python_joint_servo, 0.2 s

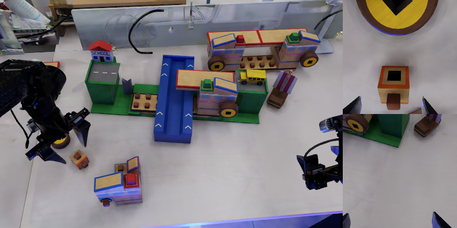R joints -17 48 44 -43 -23 -23, 258 -312 176, 68 19 -71, 26 -97 -1, 73. L joints -7 113 86 -70 11 -53, 330 229 50, -18 -19 -96, 74 -67 -1, 58. Camera -2 0 710, 56 -2 -83, -2 -100 1
right.servo_j([-0.300, 0.833, 0.767, -0.754, -0.395, -0.398])
right.gripper.move(0.073)
left.servo_j([-0.116, 1.968, 1.503, -1.228, 0.198, -0.922])
left.gripper.move(0.058)

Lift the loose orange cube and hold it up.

right.gripper.move(0.074)
left.servo_j([-0.130, 1.985, 1.437, -1.132, 0.201, -0.945])
